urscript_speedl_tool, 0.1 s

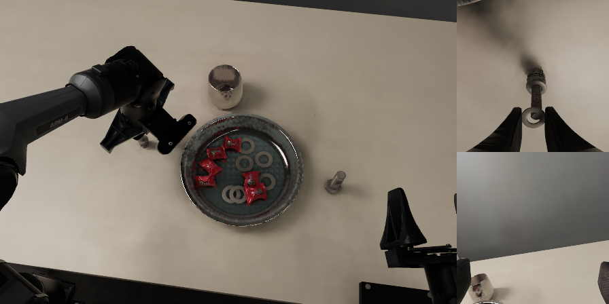R 261 492 160, -7 -4 100, 95 31 8, 100. L -166 667 360, -19 97 17, -62 2 -78, 18. Camera 741, 0 91 42, 100 0 0

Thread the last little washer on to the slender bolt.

speedl(in_tool([0.000, 0.000, 0.000, 0.00, 0.00, 0.00]), a=5) # right
rq_move(0) # right
speedl(in_tool([0.000, 0.000, 0.000, 0.00, 0.00, 0.00]), a=5) # left
rq_move(224) # left
